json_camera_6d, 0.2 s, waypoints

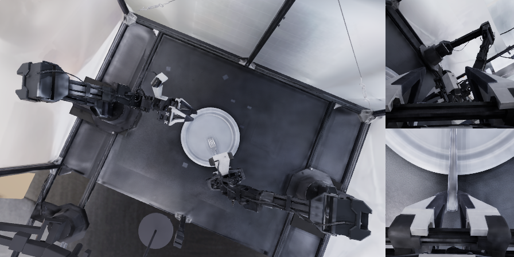R 124 187 979, -7 -11 99, 95 -31 3, 14. L -2 -47 801, 96 26 -8, -19 42 -89, 59. Camera 1027, 0 -8 -100
{"right": {"position": [0.124, 0.187, 0.979], "rotation": [-0.306, -0.943, -0.132, 0.949, -0.312, 0.035], "gripper": 0.014}, "left": {"position": [-0.002, -0.047, 0.801], "rotation": [0.197, -0.871, -0.450, -0.190, 0.416, -0.889], "gripper": 0.059}}

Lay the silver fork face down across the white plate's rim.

{"right": {"position": [0.121, 0.186, 0.987], "rotation": [-0.305, -0.943, -0.132, 0.950, -0.312, 0.034], "gripper": 0.000}, "left": {"position": [-0.002, -0.047, 0.801], "rotation": [0.198, -0.872, -0.448, -0.190, 0.414, -0.890], "gripper": 0.061}}
